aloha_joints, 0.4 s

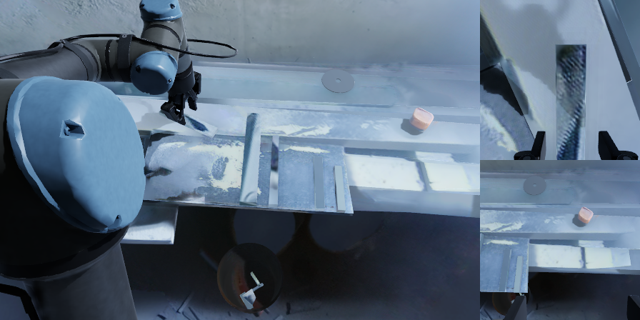R joints -73 -55 -111 -78 82 16, 379 -360 421, 47 -1 -88, -1 -100 1, 88. L joints -89 -119 -92 -59 89 -63, 646 180 73, 2 0 -100, 90 -44 1, 52. Camera 73 -2 762, 53 4 -85, 5 -100 -2
[-1.549, -2.079, -1.604, -1.036, 1.554, -1.094, 0.59, -1.271, -0.964, -1.935, -1.367, 1.436, 0.274, 1.00]

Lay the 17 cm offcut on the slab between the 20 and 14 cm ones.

[-1.549, -2.103, -1.622, -0.995, 1.554, -1.094, 0.59, -1.271, -0.964, -1.935, -1.367, 1.436, 0.274, 1.00]
